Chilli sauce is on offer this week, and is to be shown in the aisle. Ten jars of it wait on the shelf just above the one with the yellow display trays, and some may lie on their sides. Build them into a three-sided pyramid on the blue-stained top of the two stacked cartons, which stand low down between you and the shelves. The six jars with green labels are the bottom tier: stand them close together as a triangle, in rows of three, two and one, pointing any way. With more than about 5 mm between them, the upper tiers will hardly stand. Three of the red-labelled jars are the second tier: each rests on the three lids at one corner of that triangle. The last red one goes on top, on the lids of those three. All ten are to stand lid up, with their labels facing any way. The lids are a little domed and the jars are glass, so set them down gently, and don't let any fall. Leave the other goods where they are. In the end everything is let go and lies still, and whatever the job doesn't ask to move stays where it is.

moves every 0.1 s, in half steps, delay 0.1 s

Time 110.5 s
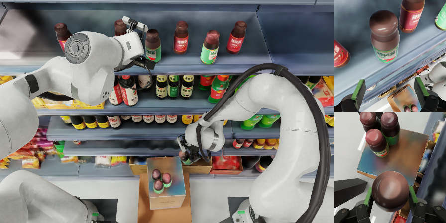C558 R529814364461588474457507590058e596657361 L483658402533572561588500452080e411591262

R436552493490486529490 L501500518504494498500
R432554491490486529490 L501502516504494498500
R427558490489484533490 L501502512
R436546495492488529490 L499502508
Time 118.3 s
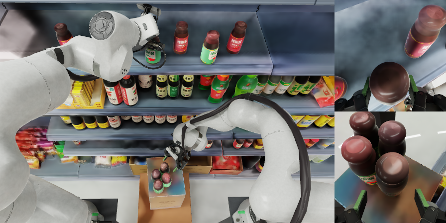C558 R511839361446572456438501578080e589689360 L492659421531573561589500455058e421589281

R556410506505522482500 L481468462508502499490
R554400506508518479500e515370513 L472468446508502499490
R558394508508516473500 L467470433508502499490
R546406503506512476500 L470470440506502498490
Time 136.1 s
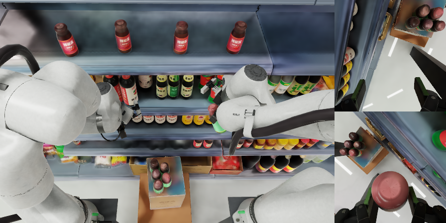C558 R558720376489599512565498576058e600590279 L452752379506600506539503408080e434596309

R485580509492474495490 L516394475499470490500
R487566513494478496490 L514408477499474490500
R487570517494478496490 L510404479501474488500
R486572521496476496490 L507400481503472488500
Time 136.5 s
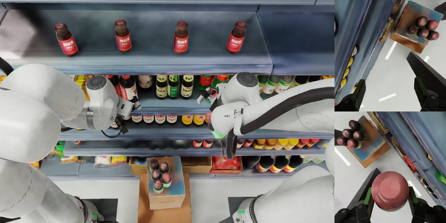C558 R558733374491599506556500583058e594590290 L454739379509599509550503414080e425592298

R486582521496472494490 L503394482503470488500
R488568521498478494490 L499408484503474492500
R488574523498476494490 L497404486505474492500
R488578523498474496490 L495402486507474492500
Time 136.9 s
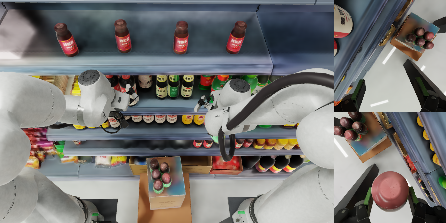C558 R558746373494600502545501589058e584593303 L455726379514598514562503422080e416590285

R488586523498472496490 L495396490509472491500
R486574521498476496490 L493412487507476492500
R486580521500474498490 L491410489507474492500
R488584521500472502490 L488406493509474493500
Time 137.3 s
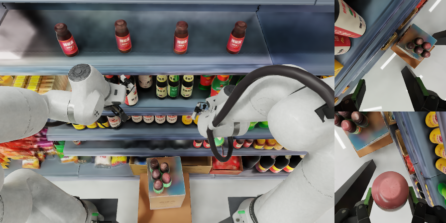C558 R558756373496600500534501594058e577598313 L455714380517596520570503428080e411590274

R491590519502470504490 L488398497511472493500
R493574519502476504490 L488414495508476495500
R487578515499476508490 L486414497510476495500
R477580510499474512490 L484412499513474493500
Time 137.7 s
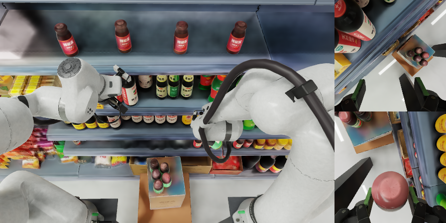C558 R558768373496600499521502598058e574605325 L455702382519594529577503436080e408592263

R471586506501470516490 L484404505515470493500
R475570508501476514490 L484422499510476495500
R470572504499478518490 L484418503512476495500
R460574499498476522490 L485416507515474493500
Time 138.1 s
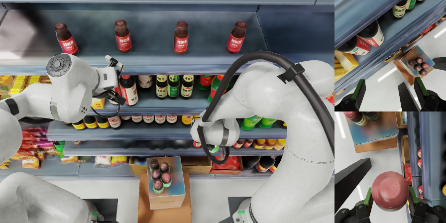C558 R557780371491599497508504600058e579614338 L454690384520590538584504445080e407594254

R450580496498474526490 L485408513519472491500
R446584492498474530490 L487404519523472488500
R443588490496474532490 L488402525525472486500
R439588487496474532490 L490406529527472486500
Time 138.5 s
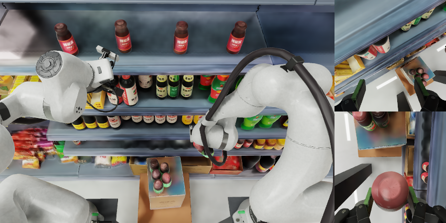C558 R551793367478597491493508599058e590628350 L452675388520583552590505457080e407598246

R448564496498482526490 L495434520519478489500
R444562496498482526490 L496440522519480487500e508510477
R438562491498482528490 L498440526521482486500e507508484
R431568487498478530490 L500434532525480484500
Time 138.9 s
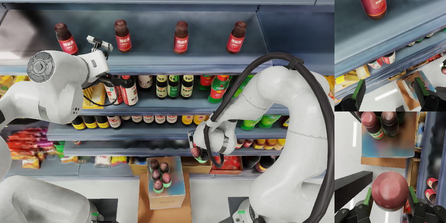C558 R545803364469594486482509598058e599642357 L451666392520575562593504464080e408599242

R441556490498484526490 L498450524519482487500
R439560487498484528490 L503460538515484489500
R435562485496484530490 L508466555515486489500
R429568481495480534490 L514468575515486489500
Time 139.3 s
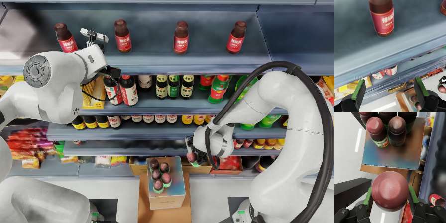C558 R540812361462591482475508596058e604654360 L451660396520569570595503469080e410598243

R437554483494484530490 L515476571511488491500
R435558481494484532490 L520486578505490492500
R431560481494484532490 L522494580500494494500
R426562476493482536490 L524498584500494496500
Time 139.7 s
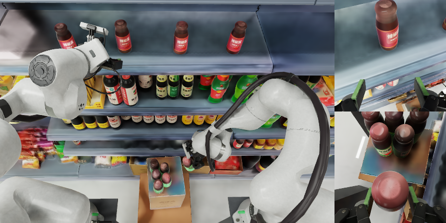C558 R533823357452585477465506594058e610671361 L453658406520564574596502472080e413595252

R433552481494484532490 L523500574498496496500
R435546481494486530490 L519500564498496496500
R441538486494488528490 L516498551498496496500
R445530488494488526490 L515494541498496496500
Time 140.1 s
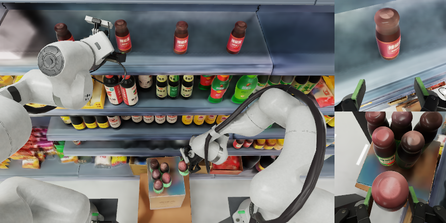C558 R527832354446579472459504591058e613683359 L455659413520564574596502472080e415592260

R449524488494488524490 L512492533500496496500
R455516489495490520490 L512492529500496496500
R461508491495492518490 L510492525500496496500
R465502491495492516490 L508492521498496496500
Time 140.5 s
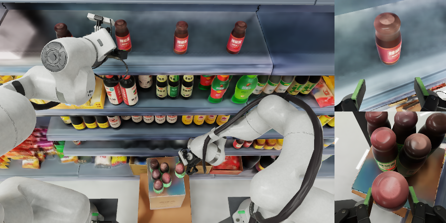C558 R524836353443576470456503590058e614690358 L455659415520564574596502472080e415591263

R467500489495492516490 L509492517498496496500
R467498489495492516490 L507492515498496496500
R467498487495492516490 L507492513498496496500
R467496487495494516490 L507492513498496496500
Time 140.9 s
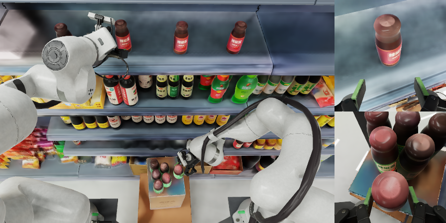C558 R522839353441574468454502589058e614694357 L456658416520564574596502473080e416591264

R471492490495494514490 L505494510
R475486490495496514490e504508496 L504498506
R477482492497496512490e504502498
R479480492495496512490
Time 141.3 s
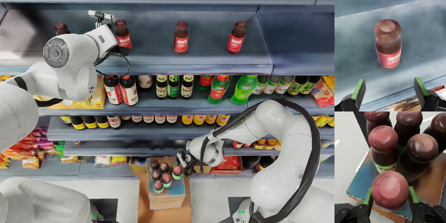C558 R522840352440573468453501588058e614696356 L456658418520564574597500474080e416591265

R479478492495496510490
R481482493495498508490
R488488495496500506490
R496494496
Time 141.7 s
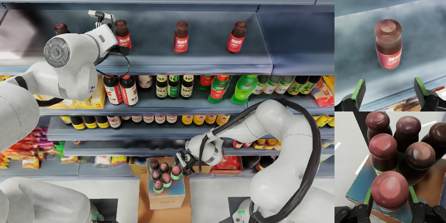C558 R519838352438570466452500588058e614696356 L456658418520564574597500474080e417590265

R500498496
hold
hold
hold
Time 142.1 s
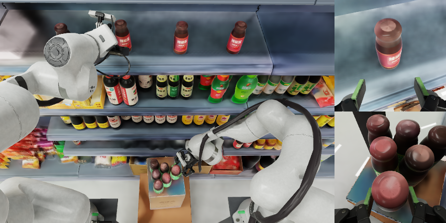C558 R519837351437570465452501588058e615696356 L456658418520565574597500474080e417590265

hold
hold
hold
hold
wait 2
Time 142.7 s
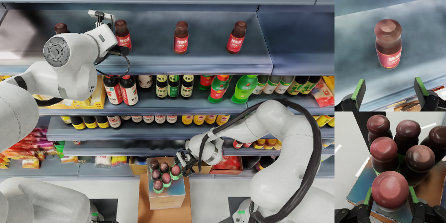C558 R518838351437569465452501588058e615696356 L456658417520564574597500474080e417590265

hold
R496502500 L502502506
R492506499 L505502514
R488508497 L510504533
R482510497500500498490 L514504551
R486512499e471502506 L519506572
R488512501e469500508 L520508582
R494512504 L520508578
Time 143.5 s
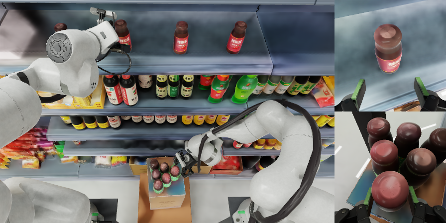C558 R517838350436569465453502588058e614697356 L458658422520565574597500474080e418590270

R494510504504498496490 L519508574
R496508504 L517506565
R498508502 L514504557
R498508502 L510502549
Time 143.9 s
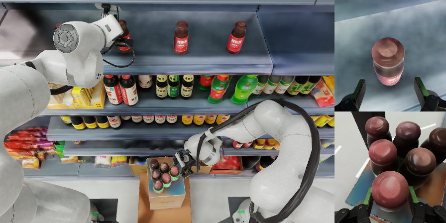C558 R517839351437569465452501588058e612697356 L460659429520566573597500474080e420589277

R498508502 L509502543
R500508500e479494506 L507502539
R502508500e482496505 L507502537
R502508500 L507502537
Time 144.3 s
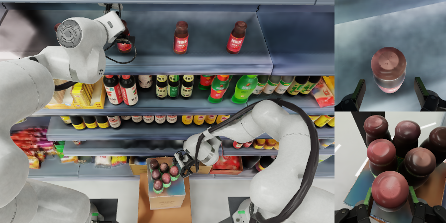C558 R516840351437570466453501588058e610697357 L461659433520566573597500474080e421589281

R504506500 L506502531
R504504500 L506504527
R504502500 L504504522
R504502500 L503502518
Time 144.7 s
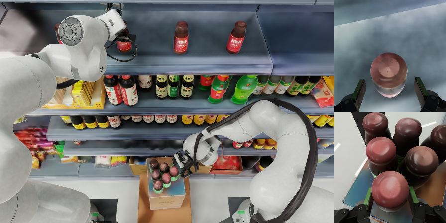C558 R516840351438570466452501588058e609697357 L461659434520566573597500474080e421589283

R504502500 L503502518
R504502500 L503502516
L503502516
L501502512
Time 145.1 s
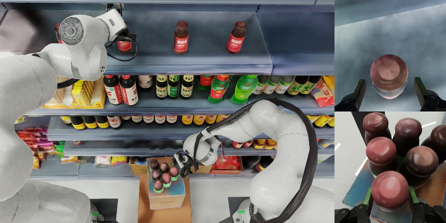C558 R516841351438570466452501588058e609697357 L461659436520565573597500474080e421589284

L501500508
hold
hold
hold
